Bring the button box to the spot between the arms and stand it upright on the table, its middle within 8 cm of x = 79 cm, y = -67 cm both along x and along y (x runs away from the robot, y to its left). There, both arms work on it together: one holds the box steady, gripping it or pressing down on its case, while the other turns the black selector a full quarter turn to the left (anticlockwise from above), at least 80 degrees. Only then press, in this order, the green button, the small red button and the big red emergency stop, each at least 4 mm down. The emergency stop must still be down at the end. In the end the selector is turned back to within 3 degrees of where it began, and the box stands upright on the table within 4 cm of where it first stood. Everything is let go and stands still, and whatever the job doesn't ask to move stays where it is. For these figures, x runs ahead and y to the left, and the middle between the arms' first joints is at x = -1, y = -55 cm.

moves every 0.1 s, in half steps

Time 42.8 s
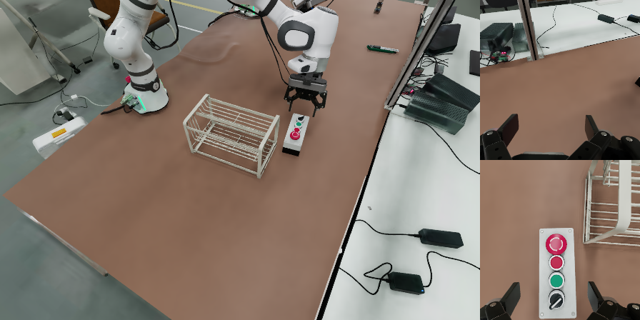C553 R558676435491597476406500535089e456568484 L595663538547564440422500438088e548561670

R496498502
hold
hold
hold
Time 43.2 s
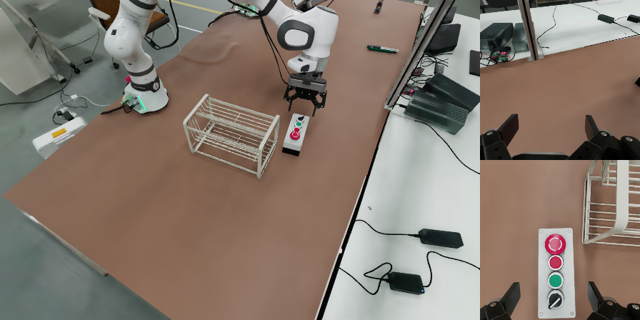C553 R557676435491597476406500535089e455568484 L595663538547564440422500438088e548561670

hold
hold
hold
hold
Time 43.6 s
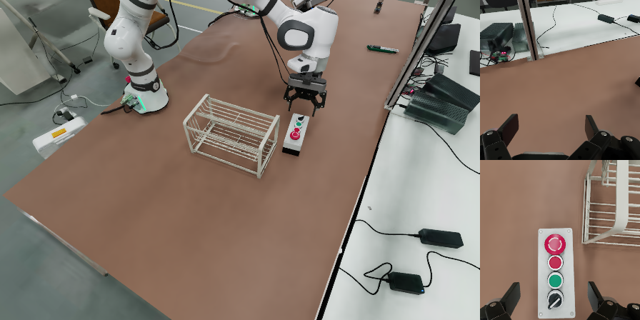C553 R557676435491597476406500535089e455568485 L595663538547564440422500438088e548561670

hold
hold
hold
hold
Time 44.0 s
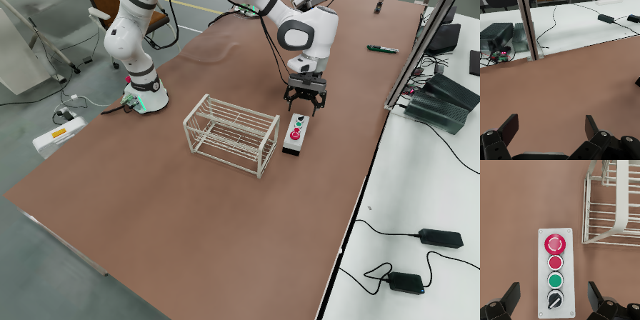C553 R557676435491597476406500535089e455568485 L595663538547564440422500438088e548561670

hold
hold
hold
hold
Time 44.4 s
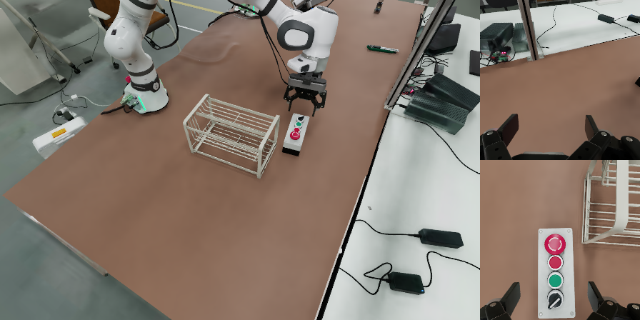C553 R557676435491597476406500535089e455568485 L595663538547564440422500438088e548561670

done
